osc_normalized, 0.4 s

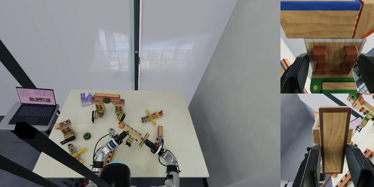R 306 -130 159, 45 83 34, 61 -1 -79, 31. L 357 -20 194, 49 -78 39, -61 1 79, 63. Camera -62 -68 1000, 68 -4 -73, -3 -100 2

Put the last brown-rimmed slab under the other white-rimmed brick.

[0.002, 0.000, 0.003, 0.000, 0.000, 0.000, 1.00, 0.000, 0.000, 0.000, 0.000, 0.000, 0.000, 0.46]
